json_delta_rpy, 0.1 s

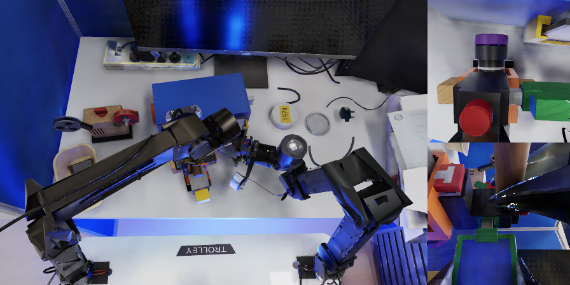R 293 -36 129, 27 96 -1, 0 1 100, 48. L 256 24 145, 26 6 -96, 24 -97 0, 22. Camera 7 -2 856, 37 -3 -93, -2 -100 3

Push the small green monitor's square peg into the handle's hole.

{"right": {"position": {"x": -1.8, "y": 1.8, "z": 0.3}, "rotation": {"roll": 0.3, "pitch": 0.0, "yaw": 0.7}, "grip": 0.05}, "left": {"position": {"x": 1.3, "y": -2.4, "z": 0.7}, "rotation": {"roll": -0.5, "pitch": -0.1, "yaw": -0.1}, "grip": 0.00}}
